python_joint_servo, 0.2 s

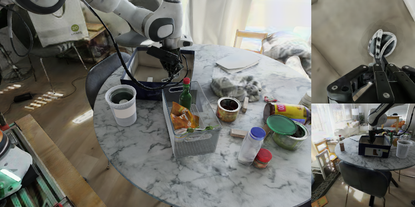R joints -4 49 -4 -81 6 131 -11, 723 -85 41, 0 2 -100, 0 100 2, 7. Camera 133 -579 569, 51 53 -68, 69 -73 -6
arm.servo_j([-0.070, 0.854, -0.071, -1.414, 0.105, 2.293, -0.198])
arm.gripper.move(0.007)

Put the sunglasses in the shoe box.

arm.servo_j([-0.052, 0.847, -0.090, -1.422, 0.088, 2.289, -0.166])
arm.gripper.move(0.000)
